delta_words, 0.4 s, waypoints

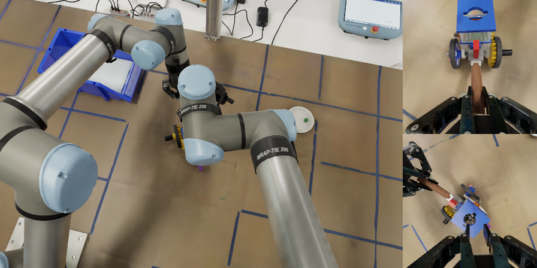R -9 770 255, 0 100 -1, 80 -1 -60, 30. L -57 873 408, 12 90 -41, -98 3 -22, 23. Camera 972, 0 95 31, 100 0 0

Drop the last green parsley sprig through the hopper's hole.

R right 2 up 2 away 1 tipaway 0 open 1 L right 0 close 23
